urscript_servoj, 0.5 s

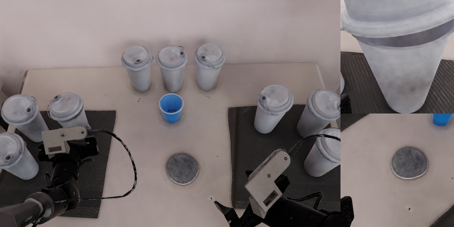R joints 40 48 -37 -1 36 -1, 196 -132 203, 56 51 -65, 67 -74 0, 93. L joints -15 95 -27 -34 -39 15, 389 270 88, 87 13 -47, 14 -99 -1, 93. Camera -2 -14 848, 52 2 -86, -1 -100 -3
servoj([0.7030, 0.8413, -0.6508, -0.0136, 0.6270, -0.0259]) # right
rq_move(3) # right
servoj([-0.2675, 1.6599, -0.4781, -0.5847, -0.6842, 0.2619]) # left
rq_move(3) # left

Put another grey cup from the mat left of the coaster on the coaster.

rq_move(1) # right
servoj([-0.2130, 1.8342, -0.5691, -0.4476, -0.8245, 0.1179]) # left
rq_move(1) # left
